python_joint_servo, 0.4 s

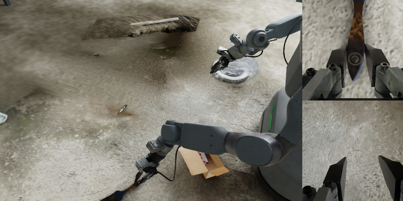R joints -81 36 4 116 65 -27 34, 371 -272 185, 57 5 -82, 9 -100 0, 40. L joints 43 -65 7 -53 -85 -8 -57, 496 449 23, 30 56 -77, 89 -46 0, 21. Camera 261 808 993, 29 -63 -72, -91 -42 0
right.servo_j([-1.408, 0.629, 0.076, 2.019, 1.140, -0.473, 0.600])
right.gripper.move(0.040)
left.servo_j([0.742, -1.136, 0.129, -0.921, -1.492, -0.145, -0.996])
left.gripper.move(0.021)

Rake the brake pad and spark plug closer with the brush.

left.servo_j([0.827, -1.075, 0.112, -1.020, -1.507, -0.159, -1.003])
left.gripper.move(0.000)
